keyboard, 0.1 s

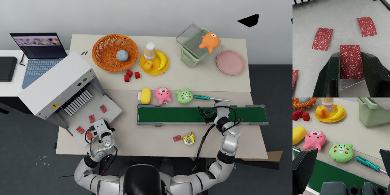R 289 808 271, -34 43 84, 93 1 37, 82. L -230 926 215, -38 53 76, 90 1 44, 25. Camera 1034, 0 93 36, 100 0 0

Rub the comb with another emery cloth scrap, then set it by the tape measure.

L> r1 w1 x25
